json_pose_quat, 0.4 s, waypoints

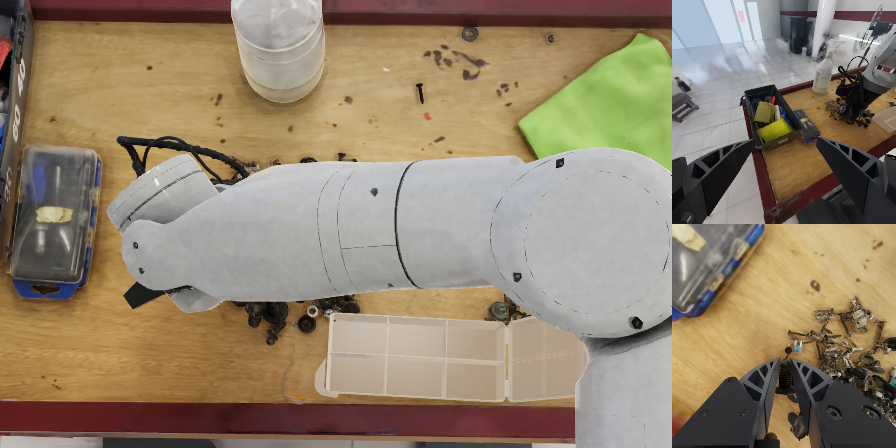R 355 113 27, 13 10 -99, 61 -79 0, 13. L 259 414 233, 75 -30 -59, -39 -92 -2, 90. Camera 162 -24 918, 26 0 -96, 2 -100 0
{"right": {"position": [0.355, 0.113, 0.027], "rotation": [0.028, -0.944, -0.320, -0.080], "gripper": 0.013}, "left": {"position": [0.259, 0.414, 0.233], "rotation": [0.080, 0.872, -0.184, 0.447], "gripper": 0.090}}

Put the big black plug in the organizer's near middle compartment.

{"right": {"position": [0.350, 0.109, 0.053], "rotation": [0.029, -0.942, -0.325, -0.082], "gripper": 0.000}}
